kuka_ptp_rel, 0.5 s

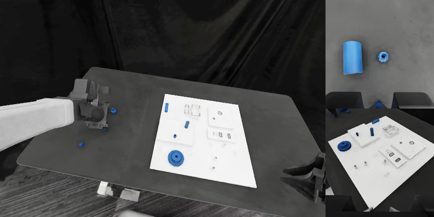R joints -38 94 67 -65 -54 -91, 287 -334 116, 48 64 -59, 79 -61 -2, 30. L joints 7 104 62 -18 0 0, 387 300 24, 49 7 -87, 13 -99 0, 9. Camera 128 34 548, 61 6 -79, 17 -98 5

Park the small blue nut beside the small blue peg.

L: PTP_REL {A1 0.14, A2 -2.29, A3 0.49, A4 -2.75, A5 0.11, A6 0.00}
L: GRIP(24.0)
